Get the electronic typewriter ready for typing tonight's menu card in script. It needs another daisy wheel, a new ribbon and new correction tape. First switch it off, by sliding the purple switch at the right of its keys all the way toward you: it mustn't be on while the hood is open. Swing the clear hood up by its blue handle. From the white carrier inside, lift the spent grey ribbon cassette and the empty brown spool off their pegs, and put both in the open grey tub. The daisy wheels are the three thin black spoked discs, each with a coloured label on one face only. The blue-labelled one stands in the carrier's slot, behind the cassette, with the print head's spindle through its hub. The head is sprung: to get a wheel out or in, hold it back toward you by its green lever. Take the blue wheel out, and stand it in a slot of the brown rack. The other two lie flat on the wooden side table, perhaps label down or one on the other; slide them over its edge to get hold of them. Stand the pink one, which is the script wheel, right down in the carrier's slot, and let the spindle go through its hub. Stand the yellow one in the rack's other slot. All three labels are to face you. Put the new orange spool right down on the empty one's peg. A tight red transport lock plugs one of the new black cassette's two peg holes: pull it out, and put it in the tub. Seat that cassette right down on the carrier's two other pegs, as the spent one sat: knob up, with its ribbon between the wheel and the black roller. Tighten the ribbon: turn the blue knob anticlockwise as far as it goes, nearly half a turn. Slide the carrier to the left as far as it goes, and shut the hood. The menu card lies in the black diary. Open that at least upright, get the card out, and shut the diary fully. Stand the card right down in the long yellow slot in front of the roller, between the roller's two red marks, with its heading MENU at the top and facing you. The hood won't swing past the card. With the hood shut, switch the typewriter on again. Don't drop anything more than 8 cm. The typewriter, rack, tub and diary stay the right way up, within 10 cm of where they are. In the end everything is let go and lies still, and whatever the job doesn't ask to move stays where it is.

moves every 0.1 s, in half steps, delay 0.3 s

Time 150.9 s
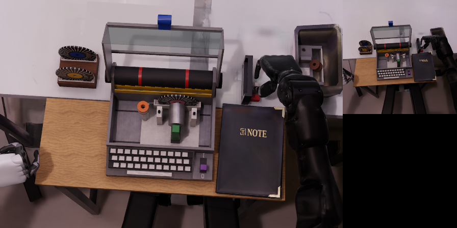C573 R552803359443582496514514598023e567764281 L415790315515563576599496484036e357739247

L496506496
L498506496
L498504496
L500504496
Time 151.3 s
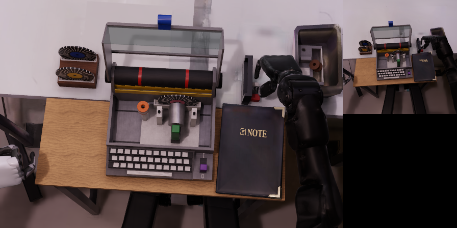C573 R552803359443582496514514598023e567764281 L413790315516562577598497482036e357739247

L500504496
hold
hold
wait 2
R502508498
